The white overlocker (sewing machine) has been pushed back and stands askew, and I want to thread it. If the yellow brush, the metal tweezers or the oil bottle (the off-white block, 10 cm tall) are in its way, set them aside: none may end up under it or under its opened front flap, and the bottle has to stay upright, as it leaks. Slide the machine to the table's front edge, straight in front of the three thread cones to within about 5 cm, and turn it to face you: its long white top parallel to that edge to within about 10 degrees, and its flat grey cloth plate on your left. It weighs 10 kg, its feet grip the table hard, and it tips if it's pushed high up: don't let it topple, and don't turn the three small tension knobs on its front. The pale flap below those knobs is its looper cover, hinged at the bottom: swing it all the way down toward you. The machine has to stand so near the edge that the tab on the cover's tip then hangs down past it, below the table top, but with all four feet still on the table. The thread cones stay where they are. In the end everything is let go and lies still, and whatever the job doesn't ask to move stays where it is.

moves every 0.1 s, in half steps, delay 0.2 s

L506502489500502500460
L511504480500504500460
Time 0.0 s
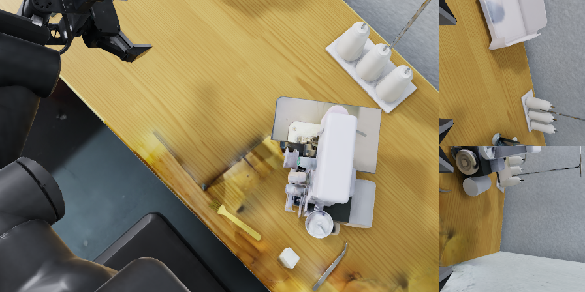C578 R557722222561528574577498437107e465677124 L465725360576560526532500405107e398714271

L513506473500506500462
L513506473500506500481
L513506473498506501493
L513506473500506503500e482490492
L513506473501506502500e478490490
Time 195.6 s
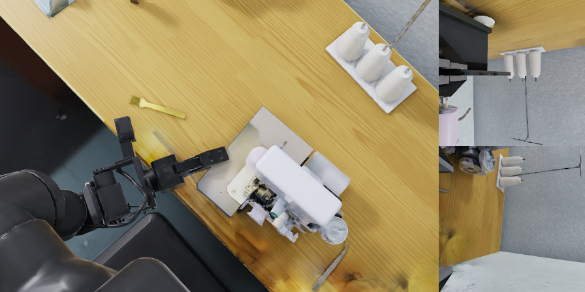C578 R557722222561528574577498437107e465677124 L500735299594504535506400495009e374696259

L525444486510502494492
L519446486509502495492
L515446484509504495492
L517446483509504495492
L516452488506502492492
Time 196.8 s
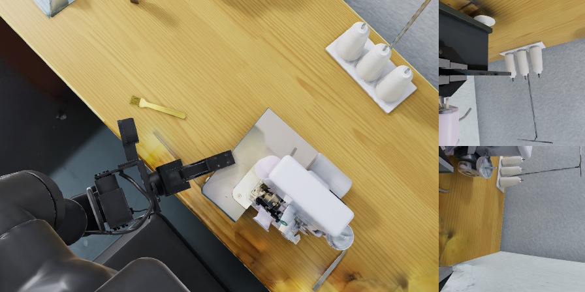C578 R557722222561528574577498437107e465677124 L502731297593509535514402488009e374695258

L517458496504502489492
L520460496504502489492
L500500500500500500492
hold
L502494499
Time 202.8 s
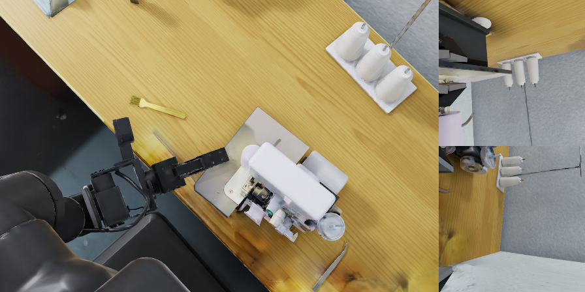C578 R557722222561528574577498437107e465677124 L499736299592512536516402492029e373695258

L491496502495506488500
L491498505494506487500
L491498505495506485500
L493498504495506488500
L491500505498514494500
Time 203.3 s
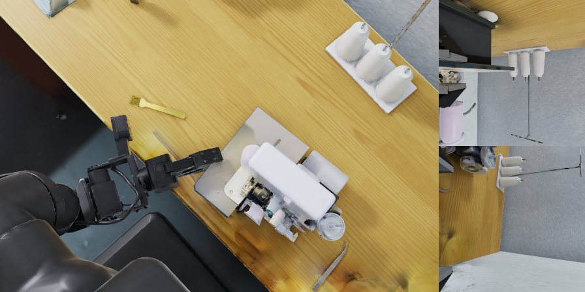C578 R557722222561528574577498437107e465677124 L497735298595502531503400498029e372693262

L491500505502524499500
L492498507503522500500
L493498504503520500500
L491500502500524500500
L494500505500522500500
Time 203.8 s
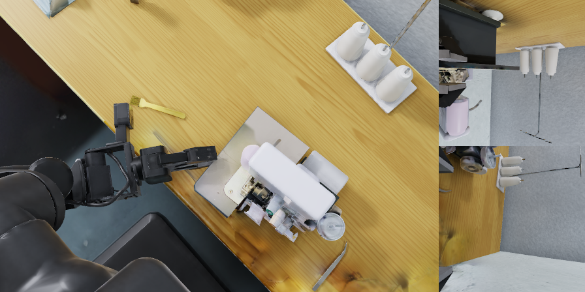C578 R557722222561528574577498437107e465677124 L495735299599497515497400500029e371690274

L492500507503522500500
L491500502503524500500
L492500507503520500500
L497500505500510500500
hold
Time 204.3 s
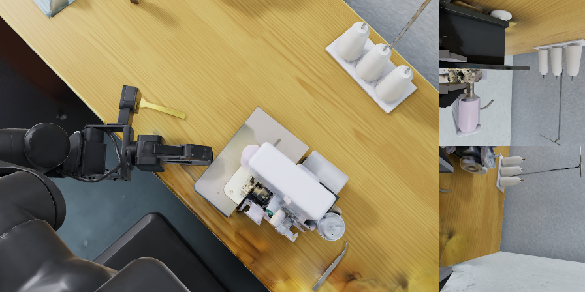C578 R557722222561528574577498437107e465677124 L493735299600497494497400501029e371685286

hold
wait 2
Le498514473
Le497528447
L500500506e500534436
Le505536432
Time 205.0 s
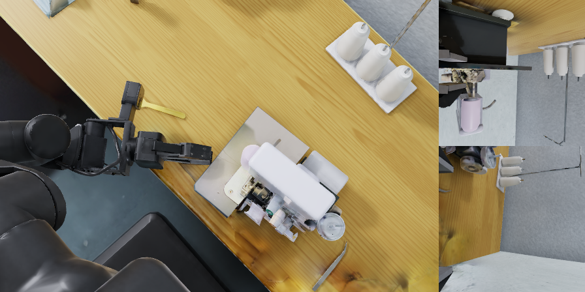C578 R557722222561528574577498437107e465677124 L493735299599497490497400501029e372686286

Le511540427
Le517544422
L497502503e523546417
L496502501e530548416
L496504501e537548418
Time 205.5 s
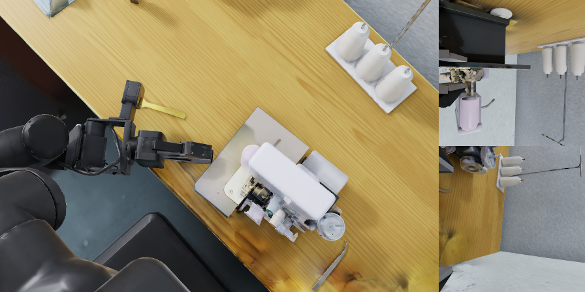C578 R557722222561528574577498437107e465677124 L493735299600497491497400501029e373693274

L497506500e544548422
L497504500e551546424
L496504498e558546426
L496504498
L497506497
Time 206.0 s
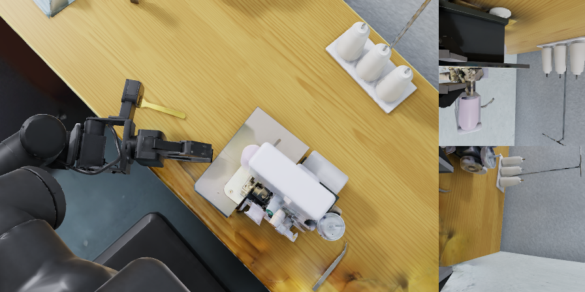C578 R557722222561528574577498437107e465677124 L493734299600497491497400500029e380702260

L498506491
L499504493
hold
hold
hold
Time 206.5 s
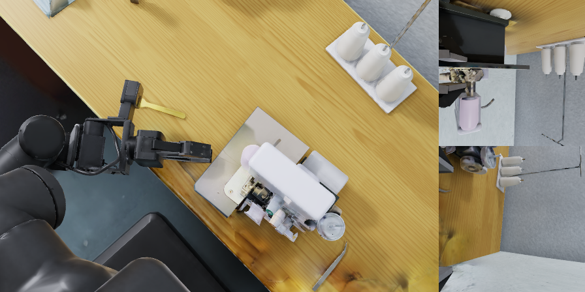C578 R557722222561528574577498437107e465677124 L493735299600497491497400501029e384706254

hold
hold
hold
hold
L504506502501500502500
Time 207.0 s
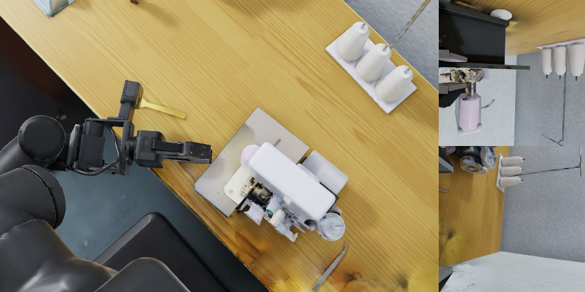C578 R557722222561528574577498437107e465677124 L492735299600497491497400501029e385706254

L507512502503498503500
L510512502
L508510501500498503500e489494515
L507508502e485490519
L508506493
L509502495
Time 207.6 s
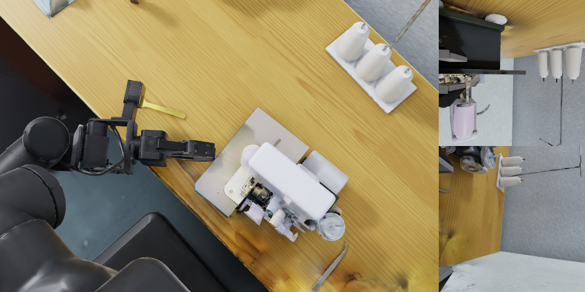C578 R557722222561528574577498437107e465677124 L494737300600500493499400499029e385706255

L510498499
L510498499
L511498498e495496512
L511500498e492496515
L510500494
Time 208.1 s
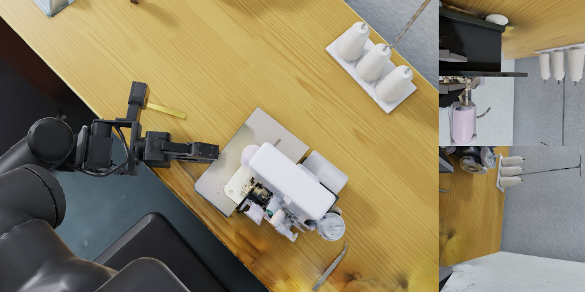C578 R557722222561528574577498437107e465677124 L496738300600500493500400499029e385706256

L507500496
L509498498
L510498499
L510498499
L507498499500500500471
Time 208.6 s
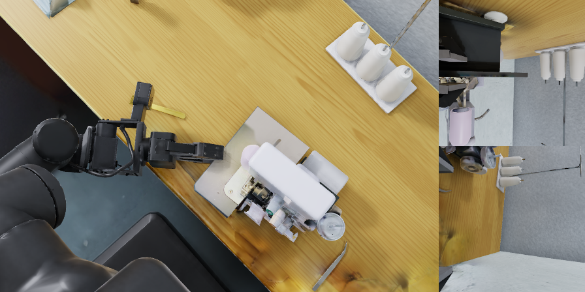C578 R557722222561528574577498437107e465677124 L498738299600500493500400499029e385706258

L502498499500500500471e495496507
L502498499500500500484e494496508
L502502499501500502493
L502502499501500502493
L502502499501500502493
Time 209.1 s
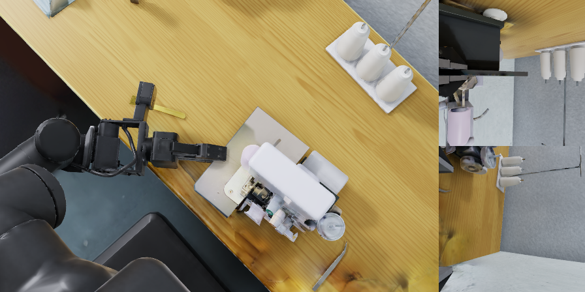C578 R557722222561528574577498437107e465677124 L499738299600500492500400500008e385706259

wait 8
L503492497500500497493
L506484495499502496493
L506476492499502493493
L508468491498502489493
L511460488498504486493
L514452488497504484493
L521448484499504487493
L524442482502504490493
L521438482505504493493
L515436481505504493493e487488501
L513438481505504493492e484486500
L514438480505504493492
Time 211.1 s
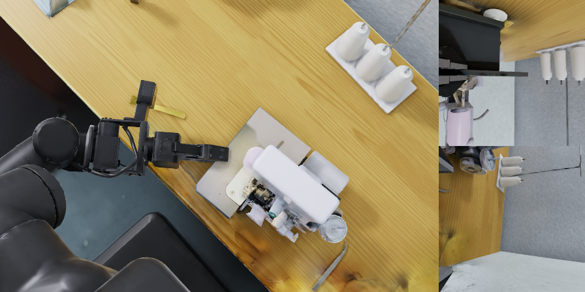C578 R557722222561528574577498437107e465677124 L500736299600505492505400496009e384705258

L522436483505502490492
L527434485504502489492
L523438493501502486492
L530422492501504483491
L539402490500504476489e506506510
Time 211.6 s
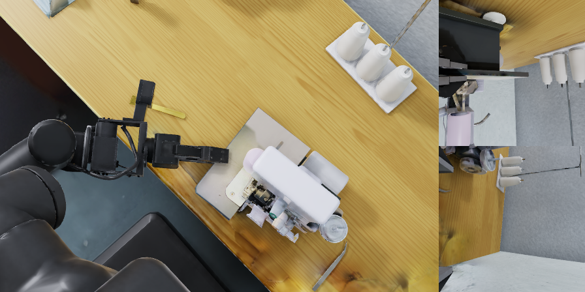C578 R557722222561528574577498437107e465677124 L500737298599513494513401492011e382704258

L536412495502502475489
L530418503500502473491e506506510
L537402503501502470489e506506516
L536408505500500473489
L535402507501500470489e509510511
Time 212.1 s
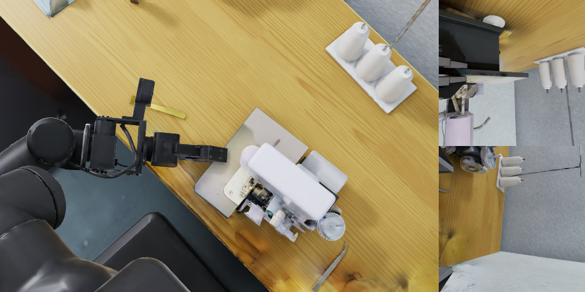C578 R557722222561528574577498437107e465677124 L499738299599516493515402491012e382704258

L529410512502504472490
L536398517501508470490e509508540
L532408522500508473490e506506550
L545396527499514469490e512510572
L540408531502510472490
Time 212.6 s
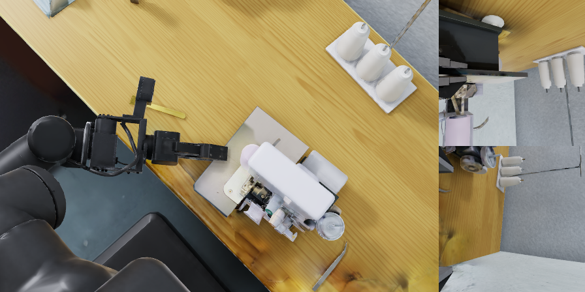C578 R557722222561528574577498437107e465677124 L499738300599516493515402491012e382704258

L536412529498510473490e520512554
L533412529500510473490
L539404532498514470490e521506569
L543400540499510469490e520504572
L540412542503508473490
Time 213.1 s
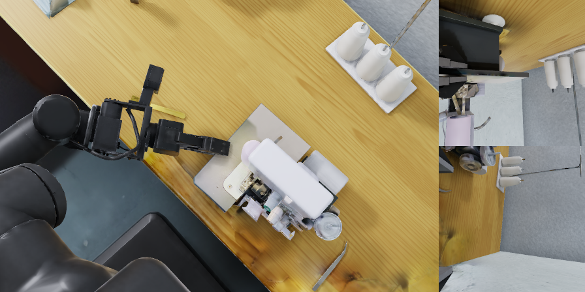C578 R557722222561528574577498437107e465677124 L500738302597515483514401491011e384705269

L528426529499506477491
L531420529497510476491e523502554
L539400527498512470490e527502559
L539412530499512474490
L531424526497508476491
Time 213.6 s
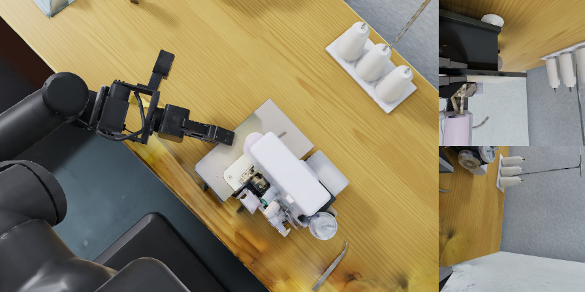C578 R557722222561528574577498437107e465677124 L502738307596515476512401490011e386705279

L528434529499506480492
L529434530499506480492
L529432530499506480492
L529432528497506479492
L529432528497506479492
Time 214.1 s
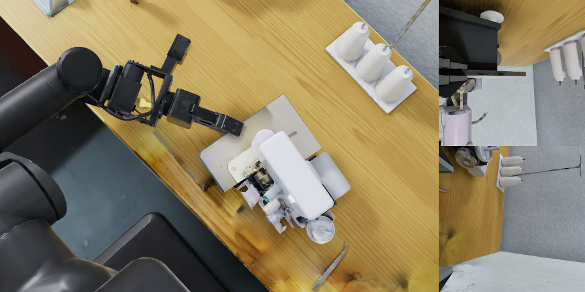C578 R557722222561528574577498437107e465677124 L506735311593512466508401489009e392705291

L529432528499508480492
L529432528499508480492
L529432528499506480492
L532432528499506480492
L532432528499506480492
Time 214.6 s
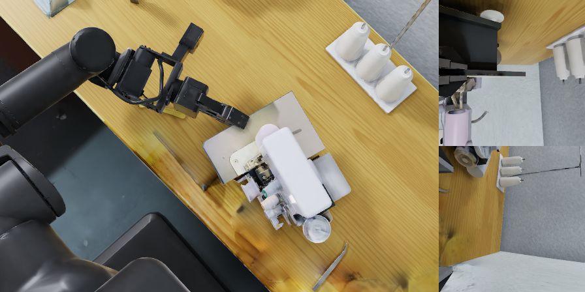C578 R557722222561528574577498437107e465677124 L509734314590511459507401489009e397704298

L534432526499506480492
L526440520494506478492
L517448517489504478492
L512454514486502478492
L511454509486502478492
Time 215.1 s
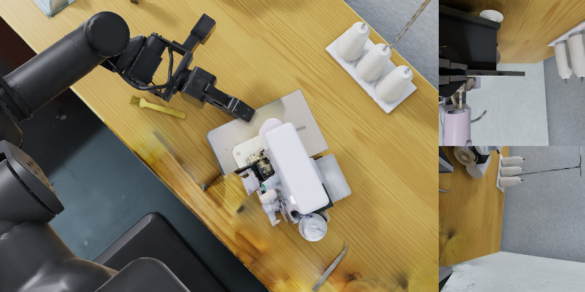C578 R557722222561528574577498437107e465677124 L511735317587509452505401490009e404703305

L514450507489502481492
L514450504489502481492
L513454502487502479492
L513456502486502481492
L511458504488502484492
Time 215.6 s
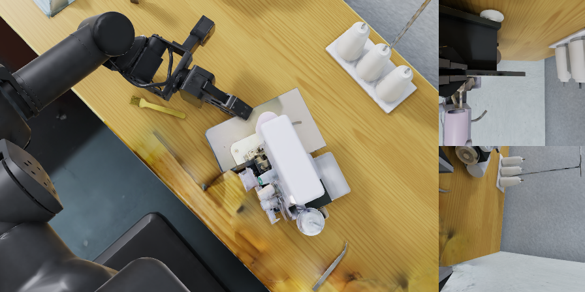C578 R557722222561528574577498437107e465677124 L510738319587503451501400497009e407703306

L510462505494502487493
L508466506495500488493e501490513
L507470505496500490492e499490511
L505474506496500490492
L510476505498498491492
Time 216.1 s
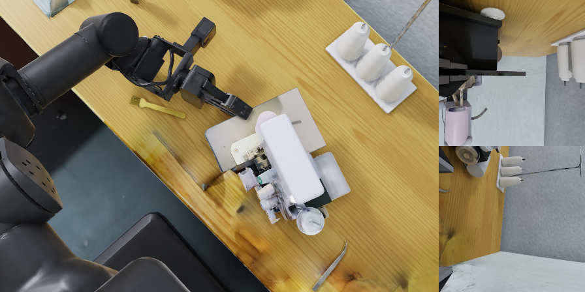C578 R557722222561528574577498437107e465677124 L510738319586499450499400501009e409703307

L511478504498498494492
L508482506
L507486508500498494492
L505490509
L504494510502498499492
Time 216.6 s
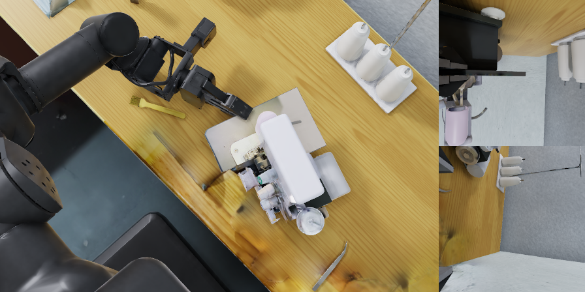C578 R557722222561528574577498437107e465677124 L510738319586498450499400501009e409703308

L504496510
L501500510
L501498510
L505498509
L507498508
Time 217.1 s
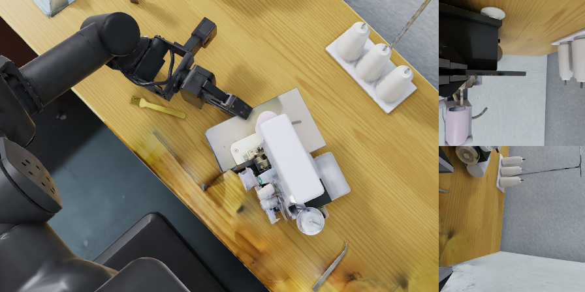C578 R557722222561528574577498437107e465677124 L510738319586498449498400501009e409703308

L507498508
L500500500500500500492
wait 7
L503492497499500498492
L505486496499500496492
L506478492498502494492
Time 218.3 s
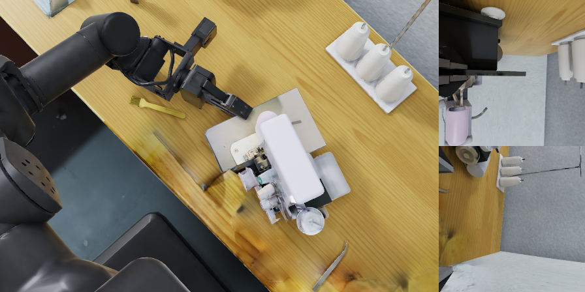C578 R557722222561528574577498437107e465677124 L510738319586498449498400502009e409703308

L508472491496502493492
L509466489495504491492
L509458486495504488492
L511454485495504488492
L511448482495504488492
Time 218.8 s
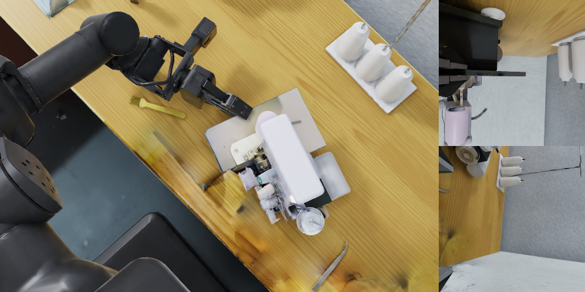C578 R557722222561528574577498437107e465677124 L510738319586499449499400501009e409702308

L509444479498504489493
L507442475499506490493e483488504
L506444473499506490493e483488504
L508444472501506492493
L509446471501506492493
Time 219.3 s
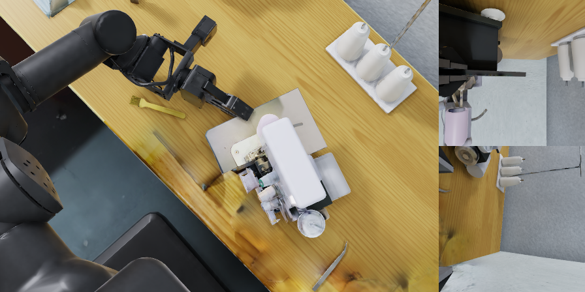C578 R557722222561528574577498437107e465677124 L511736318586504449502400496008e406701308

L508446469501506492492
L506450468499506493492
L504454468498506491492
L501462467495508491493
L498468464493508492493
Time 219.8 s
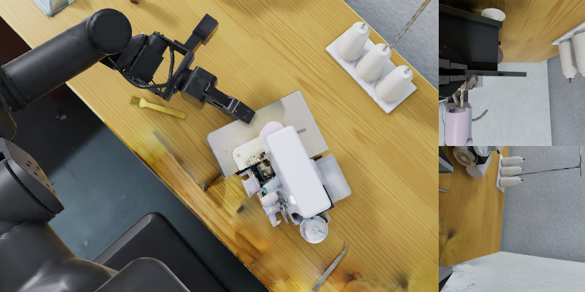C578 R557722222561528574577498437107e465677124 L511733316586510450505401489008e402700308

L497470463492508494493
L496472459491508492492
L490472458491502492492
L483472456492498494492
L479472455493496492493
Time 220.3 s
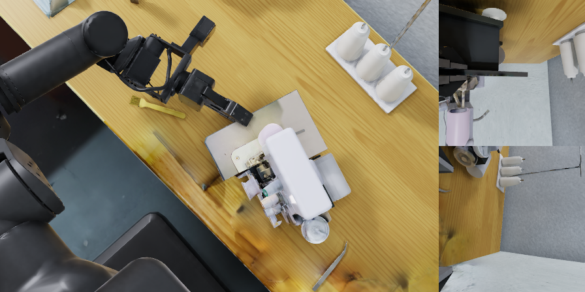C578 R557722222561528574577498437107e465677124 L510733314587511451506401489008e399699306

L479470455492496491492
L483466456492494491492
L487464458492492491492
L489460457492492488492
L490460458492494488492
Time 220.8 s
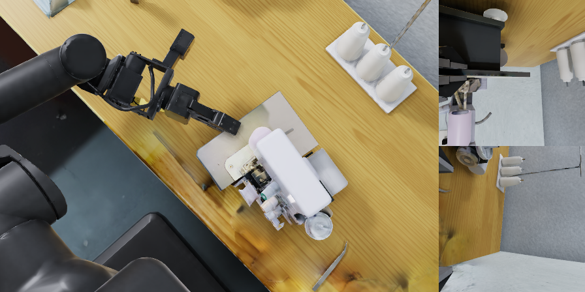C578 R557722222561528574577498437107e465677124 L505734311591512460509401489009e390698299

L492460457494494490491
L497460457495492488492
L497458457495492488491
L494458457495492488492
L493460456495492488492
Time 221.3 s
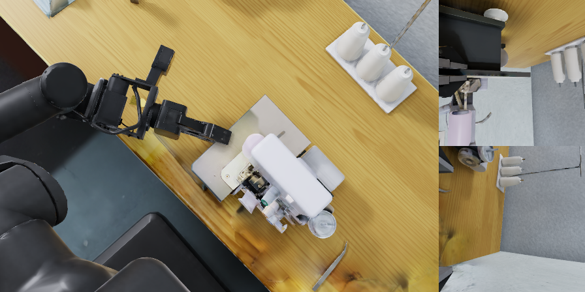C578 R557722222561528574577498437107e465677124 L501734306595512471510401491009e382698287

L496460456495492488492
L495444446495486485491e475496416
L499426429493490480490e476496412
L497422420492490478489e474490400
L489420411496478483490e463484360
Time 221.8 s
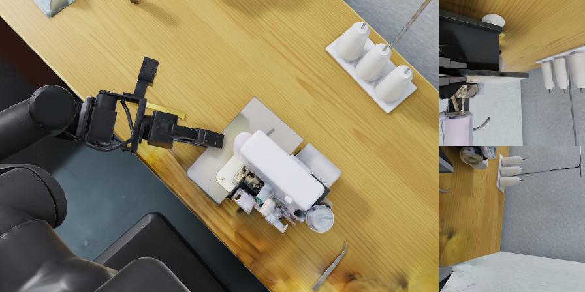C578 R557722222561528574577498437107e465677124 L498738306597515482514401491012e378698277

L488420410493484480490e468480374
L478422408496476480490e461474348
L480424414495484476490e469478373
L483428419484490469490e480484401
L474428422491484471490e473480380
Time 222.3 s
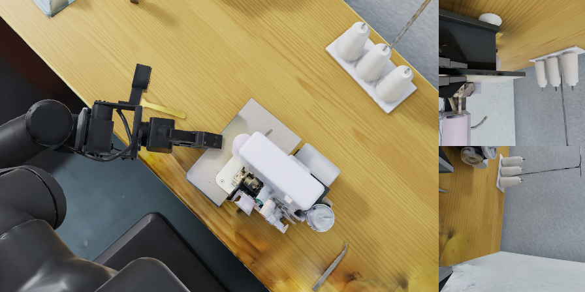C578 R557722222561528574577498437107e465677124 L497738305599513489512401492011e377699271

L485430434488496471490e485486428
L500500500500500500490
L500500500500500500490
hold
hold
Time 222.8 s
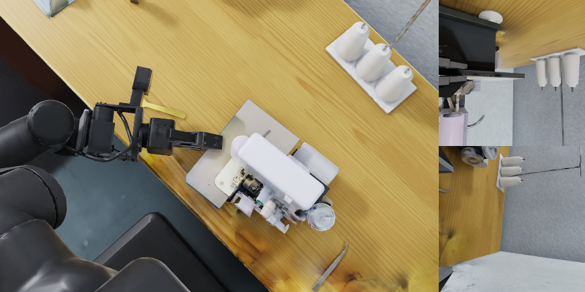C578 R557722222561528574577498437107e465677124 L497738305599510491510401497011e378699271

hold
hold
L500500500500500500514
L500500500500500500514
L500500500500500500511
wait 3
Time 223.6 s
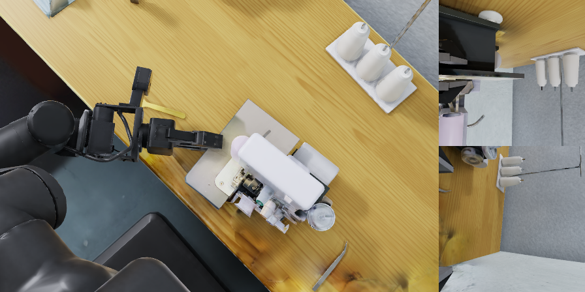C578 R557722222561528574577498437107e465677124 L497738305599510491509400497022e378699271

hold
L496500498499500498500
L493500495498500494500
L491502492498500494500
L492504494
L492504494499500496500
L491502492498500494500
